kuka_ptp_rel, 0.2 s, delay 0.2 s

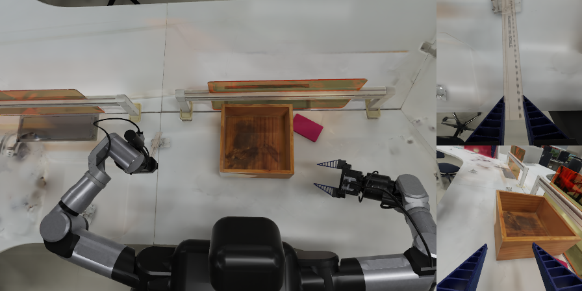R joints -20 -91 51 -81 2 -69 -53, 312 -302 233, 25 91 -34, 96 -17 24, 71. L joints -49 86 -40 -109 90 89 49, 324 338 234, 0 0 -100, 5 -100 0, 28. Camera 139 -10 1406, 24 6 -97, 1 -100 -6

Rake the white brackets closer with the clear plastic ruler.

R: GRIP(72.0)
L: PTP_REL {A1 3.07, A2 3.79, A3 0.52, A4 -5.53, A5 0.88, A6 -2.75, A7 -2.26}
L: GRIP(0.0)
